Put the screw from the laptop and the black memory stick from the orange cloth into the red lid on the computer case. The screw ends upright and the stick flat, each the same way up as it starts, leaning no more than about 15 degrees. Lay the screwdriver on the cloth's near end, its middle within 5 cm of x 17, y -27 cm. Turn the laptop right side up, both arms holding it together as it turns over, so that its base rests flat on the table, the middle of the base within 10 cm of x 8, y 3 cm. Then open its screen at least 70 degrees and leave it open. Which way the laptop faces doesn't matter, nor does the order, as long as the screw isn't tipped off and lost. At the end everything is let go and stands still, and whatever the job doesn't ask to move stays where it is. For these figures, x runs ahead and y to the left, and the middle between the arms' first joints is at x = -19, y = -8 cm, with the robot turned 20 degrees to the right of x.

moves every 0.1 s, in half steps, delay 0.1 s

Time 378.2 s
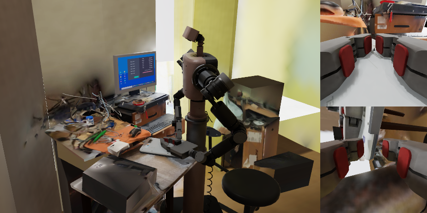C520 R535721692500547411500589547045e574663828 L507715683435506576576500565018e607662591

hold
hold
L500502500500500500494
L500500500500500500494
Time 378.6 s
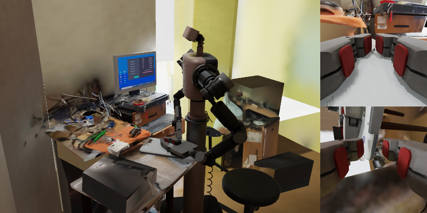C520 R535721692500547411500589547046e574663828 L507715683436506576576500565015e607662591

hold
hold
hold
hold
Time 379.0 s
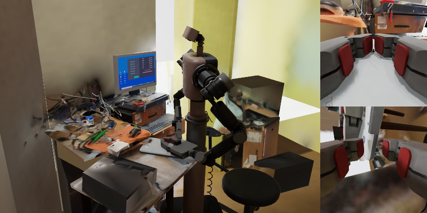C520 R535721692500547411500589547046e574663828 L507715683435506576576500565011e607662591

hold
hold
hold
hold
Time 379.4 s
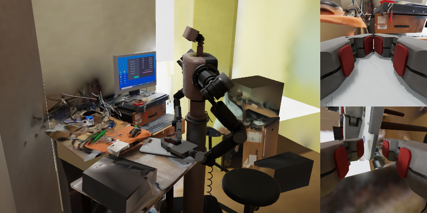C520 R535721692500547412500588547046e574663828 L507715683435506576576500565011e607662591

hold
hold
hold
hold
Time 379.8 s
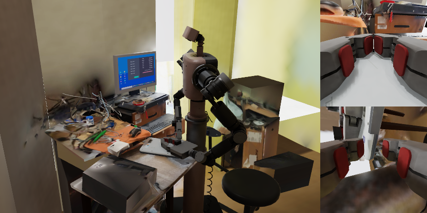C520 R535721692500547412500588547046e574663828 L507715683435506576576500565011e607662591

hold
hold
hold
hold
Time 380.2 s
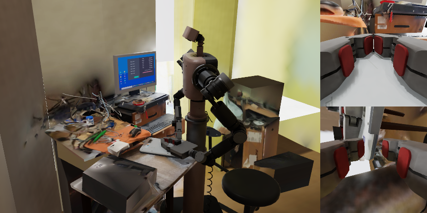C520 R535721692500547412500588547044e574663828 L507715683435506576576500565011e607662591

hold
hold
hold
hold
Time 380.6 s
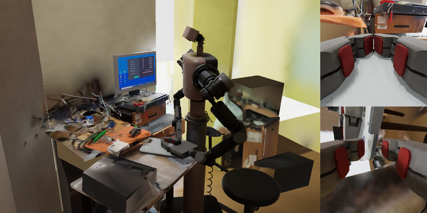C520 R535721692500547412500588547045e574663828 L507715683435506576576500565011e607662591

hold
hold
hold
hold
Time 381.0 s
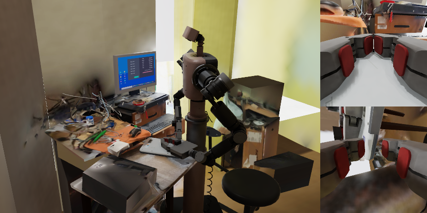C520 R535721692500547412500588547045e574663828 L507715683435506576576500565011e607662591

hold
hold
hold
hold
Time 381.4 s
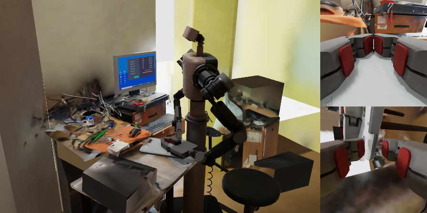C520 R535721692500547412500588547043e574663828 L507715683435506576576500565011e607662591

hold
hold
hold
hold
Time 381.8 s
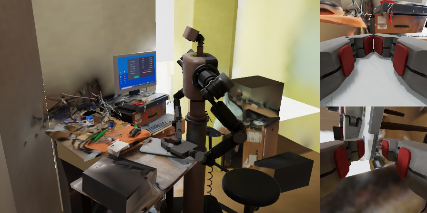C520 R535721692500547412500588547044e574663828 L507715683435506576576500565011e607662591

hold
hold
hold
hold
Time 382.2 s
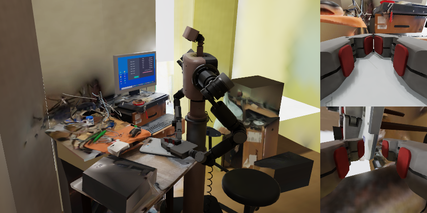C520 R535721692500547412500588547044e574663828 L507715683435506576576500565011e607662591

hold
hold
hold
hold
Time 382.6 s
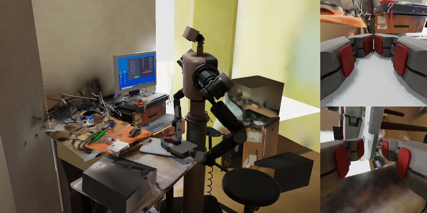C520 R535721692500547412500588547044e574663828 L507715683435506576576500565011e607662591

L500498500
L500494500
L500492500
L500490500
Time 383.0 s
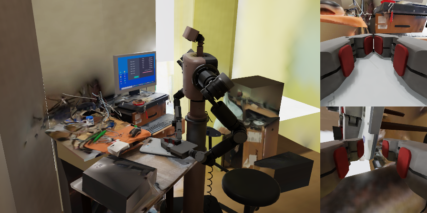C520 R535721692500547412500588547046e574663828 L507715682435506576576500565011e607662591

L500492500
hold
hold
hold
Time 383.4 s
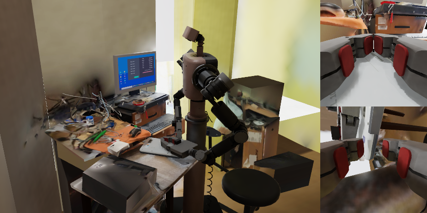C520 R535721692500547412500588547046e574663828 L506714682435506576576500565011e608662590

hold
hold
hold
hold
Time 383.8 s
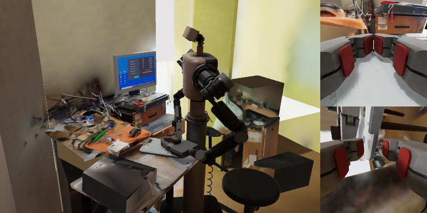C520 R535721692500547412500588547047e574663828 L506714682435506576576500565011e608662590

hold
hold
hold
hold
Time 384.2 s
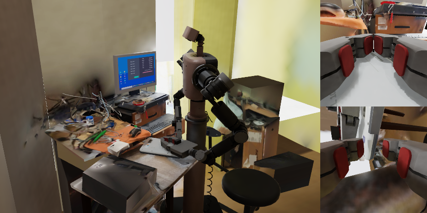C520 R535721692500547412500588547047e574663828 L506714682435506576576500565011e608662590

hold
hold
hold
hold
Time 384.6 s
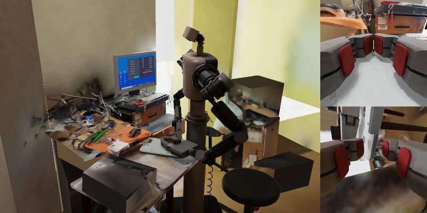C520 R535721692500547412500588547046e574663828 L506714682435506576576500565011e608662590

hold
hold
hold
hold
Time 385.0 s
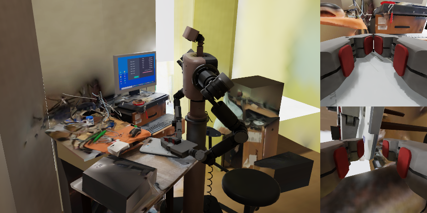C520 R535721692500547412500588547046e574663828 L506714682435506576576500565011e608662590

hold
hold
hold
hold
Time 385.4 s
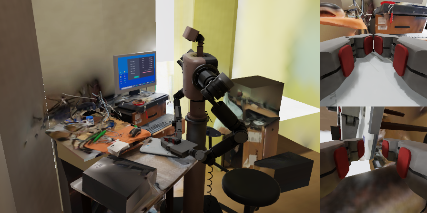C520 R535721692500547412500588547046e574663828 L506714682435506576576500565011e608662590

hold
hold
hold
hold
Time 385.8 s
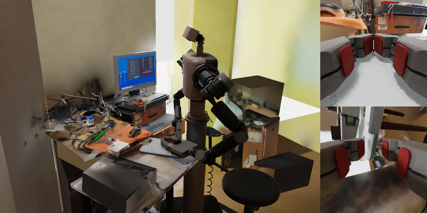C520 R535721692500547412500588547045e574663828 L506714682435506576576500565011e608662590

hold
hold
hold
hold
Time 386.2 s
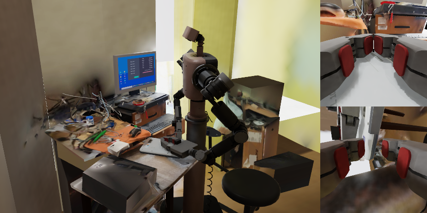C520 R535721692500547412500588547043e574663828 L506714682435506576576500565011e608662590

hold
hold
hold
hold
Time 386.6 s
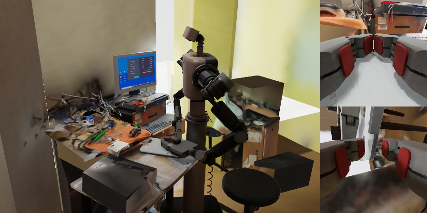C520 R535721692500547412500588547044e574663828 L506714682435506576576500565011e608662590

hold
hold
hold
hold
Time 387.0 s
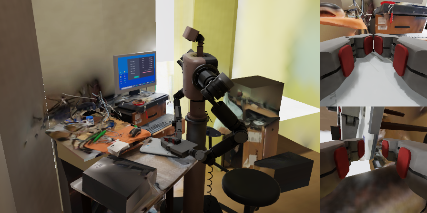C520 R535721692500547412500588547044e574663828 L506714682435506576576500565011e608662590

hold
hold
hold
hold
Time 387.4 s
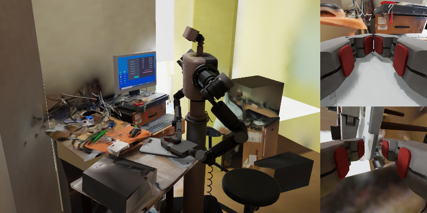C520 R535721692500547412500588547044e574663828 L506714682435506576576500565011e608662590

hold
hold
hold
hold
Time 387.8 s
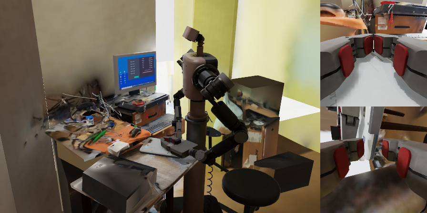C520 R535721692500547412500588547044e574663828 L506714682435506576576500565011e608662590

hold
hold
hold
L500504500
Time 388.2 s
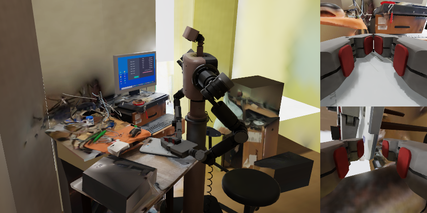C520 R535721692500547412500588547045e574663828 L506714682435506576576500565011e608662590

L500506500
L500506500
L500504500
L500504500
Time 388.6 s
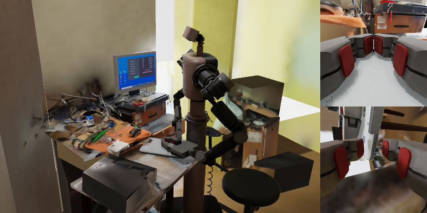C520 R535721692500547412500588547046e574663828 L507715683436506576576499565011e608662590

L500504500500500500508
L500502500500500500508
hold
hold
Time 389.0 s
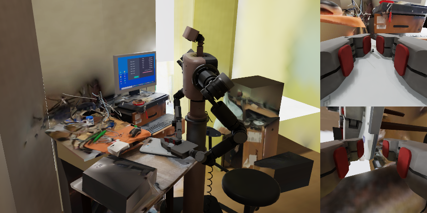C520 R535721692500547412500588547046e574663828 L508715683436506577577499564018e607662590

hold
hold
hold
hold
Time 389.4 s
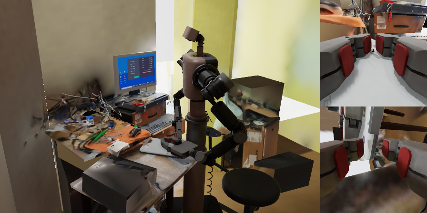C520 R535721692500547412500588547047e574663828 L507715683436506576577499564018e607662590

hold
hold
hold
hold
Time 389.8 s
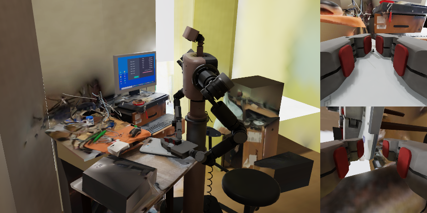C520 R535721692500547412500588547046e574663828 L507715683436506576577499564018e607662590

hold
hold
hold
hold
